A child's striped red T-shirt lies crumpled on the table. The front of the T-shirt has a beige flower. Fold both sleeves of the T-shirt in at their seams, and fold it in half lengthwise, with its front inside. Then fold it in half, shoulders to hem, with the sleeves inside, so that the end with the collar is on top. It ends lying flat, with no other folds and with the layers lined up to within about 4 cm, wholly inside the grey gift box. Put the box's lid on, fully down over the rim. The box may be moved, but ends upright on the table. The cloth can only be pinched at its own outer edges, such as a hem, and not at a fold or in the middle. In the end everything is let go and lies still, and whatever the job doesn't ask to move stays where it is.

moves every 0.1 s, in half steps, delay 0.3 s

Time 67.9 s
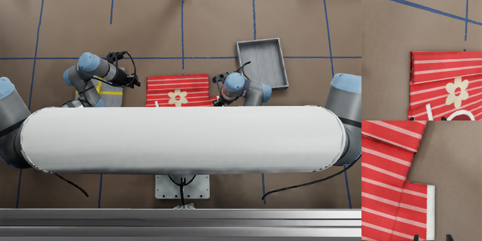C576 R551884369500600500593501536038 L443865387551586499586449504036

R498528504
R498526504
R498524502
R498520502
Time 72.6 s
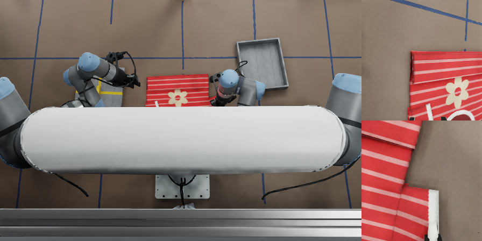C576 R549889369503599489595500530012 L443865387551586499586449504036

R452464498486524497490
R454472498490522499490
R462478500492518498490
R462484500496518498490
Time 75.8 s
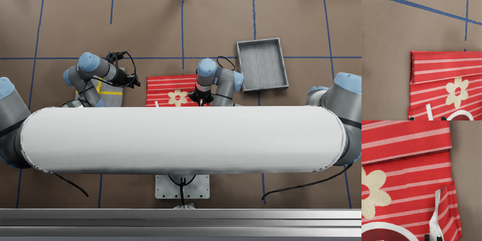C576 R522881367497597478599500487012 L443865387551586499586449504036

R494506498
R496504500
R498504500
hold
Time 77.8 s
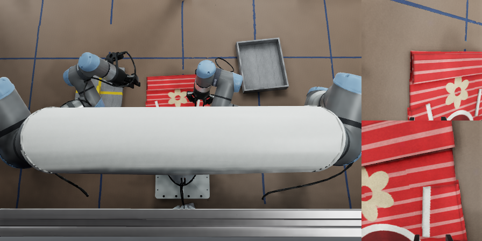C576 R520882367496598479599500484036 L443865387551586499586449504036

hold
R500452500
R500404500
R498358500
R498326502
R498360500
R500400500
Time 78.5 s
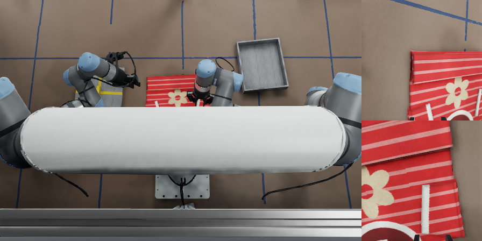C576 R520878367497598479599500484036 L443865387551586499586449504036

R500442500
R500468500
R498482502
R498490502
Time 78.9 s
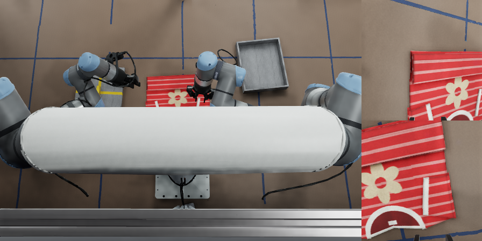C576 R520861367497598479599500484036 L443865387551586499586449504036

hold
hold
R500504500
R500506500
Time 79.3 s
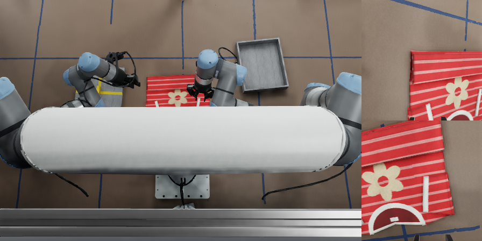C576 R520858367497598479599500484036 L443865387551586499586449504036

R500506500
R500506500
R502506500
R502504498
hold
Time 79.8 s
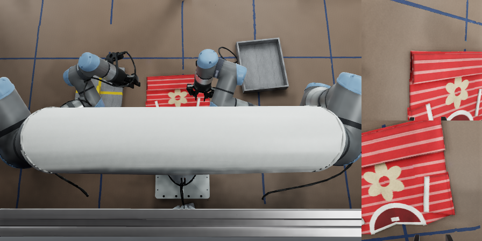C576 R520857367496598479599501484036 L443865387551586499586449504036

hold
hold
hold
hold
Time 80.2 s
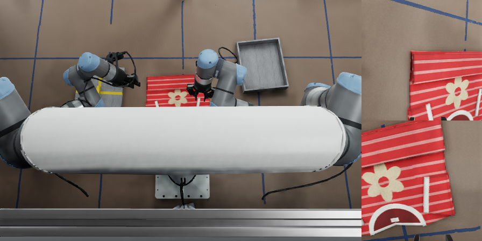C576 R520858367496598479599500484036 L443865387551586499586449504036

hold
R509504514
R535520552504496500500
R578542608508492500500
R635564673512486499500
R622556654510488499500
R674566693514484499500
R638548647510488499500
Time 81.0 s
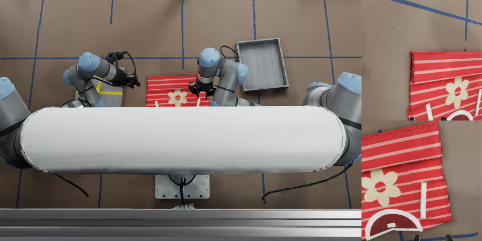C576 R524860372497598480599500486036 L443865387551586499586449504036

R698556686512484499500
R659542642510488499500
R727548677512484501500
R681536635510488501500
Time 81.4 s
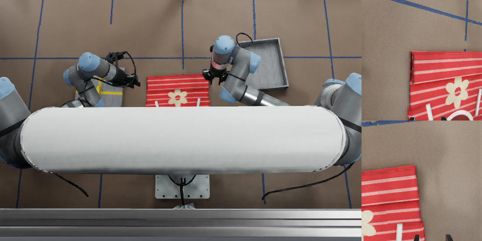C576 R541868393498599485600500492036 L443865387551586499586449504036

R750538659512486501500
R696526620510488499500
R757524633512486499500
R701516598510490499500
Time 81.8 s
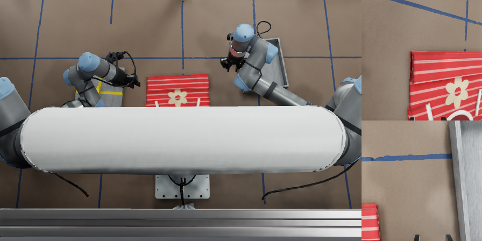C576 R564874412499599490600501498036 L443865387551586499586449504036

R747514602512488499500
R690510572508490502500
R718508569510488501500
R715504559508490502500
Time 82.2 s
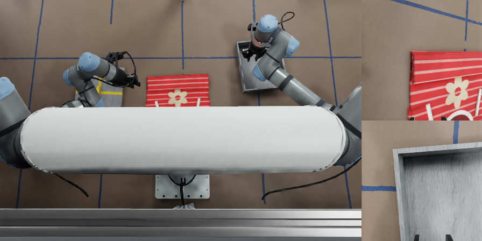C576 R594877428500600495600500504036 L443865387551586499586449504036

R689502546508490500500
R638500531506494500500
R587500518
R547500510
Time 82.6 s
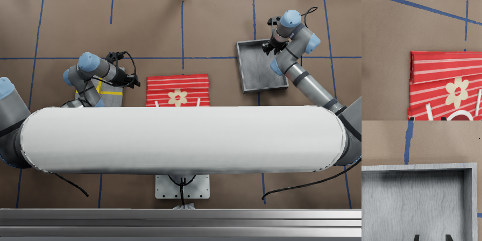C576 R616878436500600498600500508036 L443865387551586499586449504036

R524500505
R512498503
R506498504
R504498502
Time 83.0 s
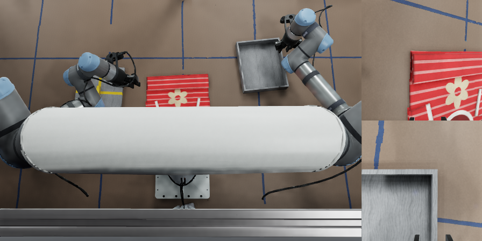C576 R629878438500600500599500510036 L443865387551586499586449504036

hold
hold
hold
hold
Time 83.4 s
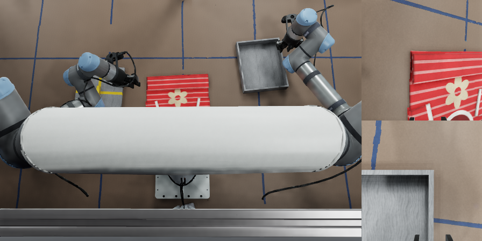C576 R630878439500600500599500510036 L443865387551586499586449504036

hold
L502500500
L504504504502504500500
L510510509506508502500
L519516517510516505500
L525524525514522509500
L534532532519530511500
L540536538521536515500
L546540544523542517500
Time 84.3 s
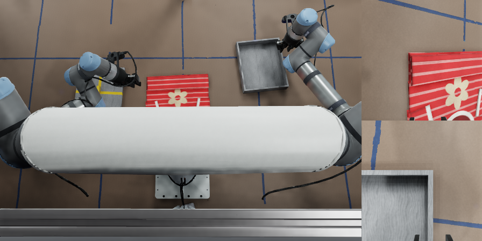C576 R631878439500600500599500510036 L444866388550586500586450500036

L552544545525548519500
L557544549527554521500
L563546549527560523500
L565544549527564525500
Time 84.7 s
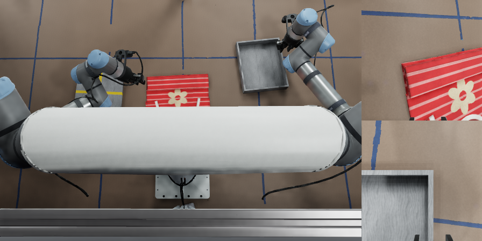C576 R630878439500600500599500510036 L448870393545589501588455483036

L569542549527568527500
L570538546525572527500
L570534544523574527500
L570530540522576529500
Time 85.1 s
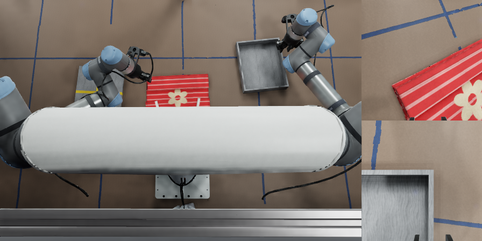C576 R630878439500600500599500510036 L456875399537593501584467458036

L570526536520576529500
L570520532518576529500
L568514529513576527500
L563510525511574527500
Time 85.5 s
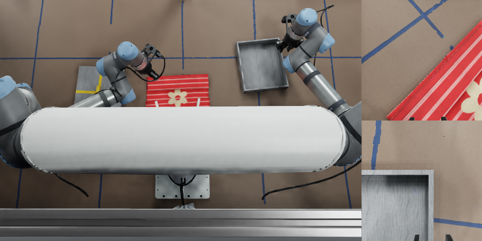C576 R630878439500600500599500510036 L464879404527596501570481431036

L559506521509572526500
L555502517507568524500
L551498513505564522500
L545494510503558520500
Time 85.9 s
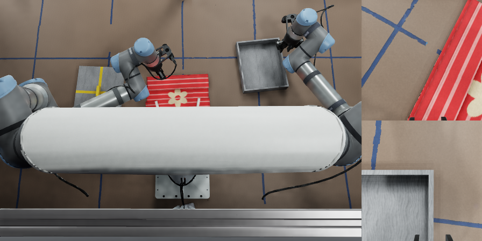C576 R630878439500600500599500510036 L472881408516599501546494412036

L538494508501550518500
L532494504499542516500
L526494503499534514500
L520496501499524510500
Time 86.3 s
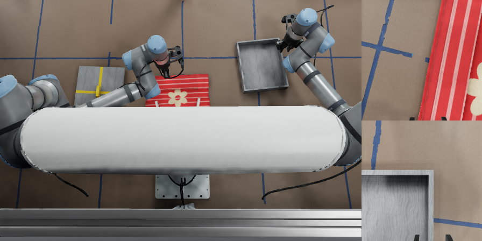C576 R630878439500600500599500510036 L478881410507600501521499402036

L512498499500516506500
L508498500500510504500
L504500500
hold
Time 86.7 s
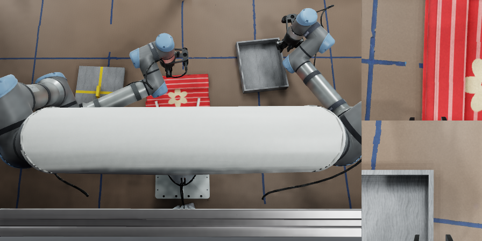C576 R630878439500600500599500510036 L482880411501600500506500400036

hold
hold
hold
hold
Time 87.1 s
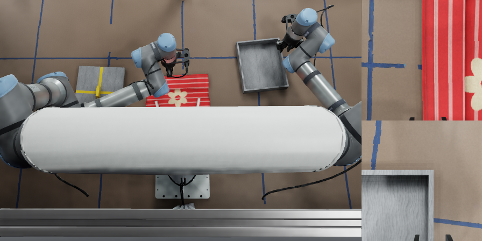C576 R630878439500600500599500510036 L482880411500600500503500400036

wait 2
L500510498
L500520498
L502528496
L502532496
L500532496
L500530498
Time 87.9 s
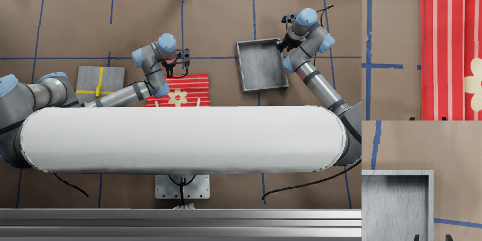C576 R630878439500600500599500510036 L483881411500600500503500400036

L498528498
L498526498
L498524498
L498524498
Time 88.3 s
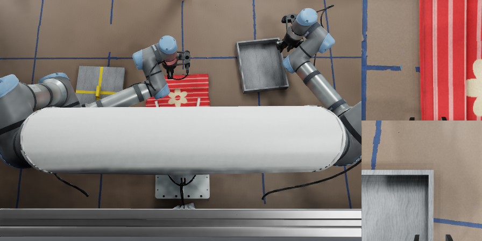C576 R630878439500600500599500510036 L483884410500600500503500400036

L498522498
L498520498
L498518498
L498516498
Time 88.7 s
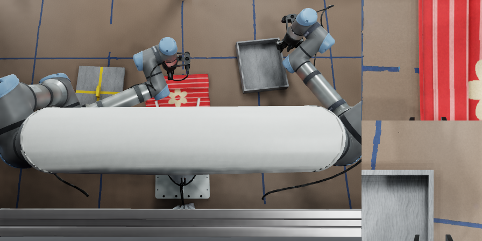C576 R630878439500600500599500510036 L483887410500600500503500400036

L498514498
L498512500
L498512500
L498510500
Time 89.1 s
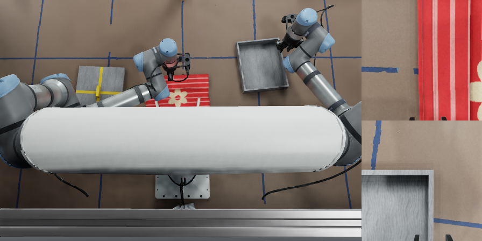C576 R630878439500600500599500510036 L483889410500600500503500400036

L498510500
L498510500
L498510500
L498510500
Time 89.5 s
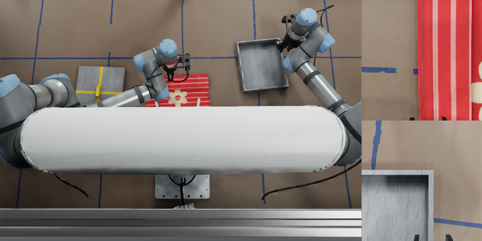C576 R630878439500600500599500510036 L483890410500600500503500400036

L498508500
L498508500
L500508500
L500508500
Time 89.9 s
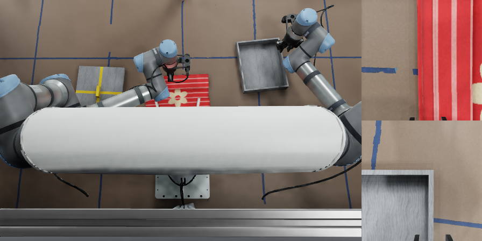C576 R630878439500600500599500510036 L483891410500600500503500400036

L500508500
L500504500
hold
hold
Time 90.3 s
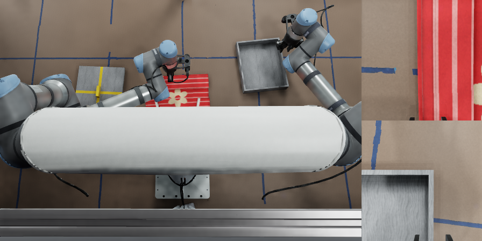C576 R630878439500600500599500510036 L483892410499600500503500400036

hold
L500502502
L500504502498498498500
L498506504
L500506502
L498506504
